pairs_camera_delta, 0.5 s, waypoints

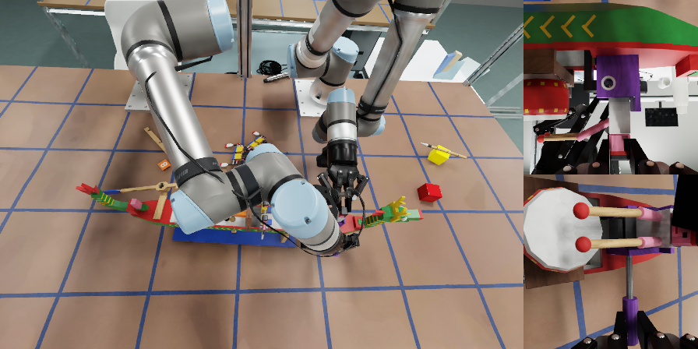R 185 187 557, 44 46 77, 90 -18 -41, 13. L 206 85 554, -7 97 -25, 100 8 4, 18. Camera 706, 6 -50 -86

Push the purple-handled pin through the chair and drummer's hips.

R: position x=+1 y=-4 z=+2 rotation rx=-0.1 ry=+0.0 rz=+0.0 grip=-12 | L: position x=+0 y=+0 z=+0 rotation rx=+0.0 ry=-0.1 rz=+0.0 grip=-18
